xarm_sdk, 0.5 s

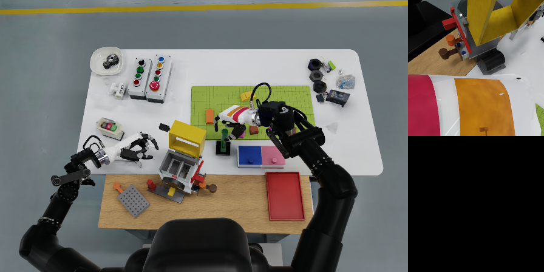R 479 -64 192, -50 58 -64, 75 66 1, 37, tips -71 108 181, -80 174 201, -69 120 145, -87 120 134, -108 124 127. L 412 161 189, -33 -94 7, 89 -33 -32, 34, tips -1 139 171, 4 197 183, 17 144 132, 32 153 122, 53 161 116. Camera 19 -29 1207, 41 2 -91, 2 -100 -2
right.set_servo_cartesian([478.6, -64.2, 192.4, 179.1, -50.2, 132.1])
right.set_gripper_position(339)
right.move_thumb(-71.2, 108.3, 181.5)
right.move_index(-80.2, 173.7, 200.7)
right.move_middle(-69.2, 119.9, 144.6)
right.move_ring(-87.2, 119.6, 134.3)
right.move_little(-108.0, 124.3, 126.6)
left.set_servo_cartesian([411.9, 161.5, 189.1, -77.2, 70.9, 173.0])
left.set_gripper_position(312)
left.move_thumb(-0.8, 138.7, 171.4)
left.move_index(4.2, 196.8, 183.3)
left.move_middle(16.6, 143.7, 131.8)
left.move_ring(32.3, 152.7, 122.3)
left.move_little(53.1, 161.3, 116.1)

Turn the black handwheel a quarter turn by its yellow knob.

right.set_servo_cartesian([478.6, -64.2, 192.4, 179.1, -50.3, 132.1])
right.set_gripper_position(393)
right.move_thumb(-71.1, 109.1, 181.4)
right.move_index(-80.2, 173.6, 200.7)
left.set_servo_cartesian([384.1, 171.7, 183.0, -72.3, 64.3, 181.1])
left.set_gripper_position(364)
left.move_thumb(-0.8, 139.4, 171.1)
left.move_index(4.2, 196.5, 183.3)
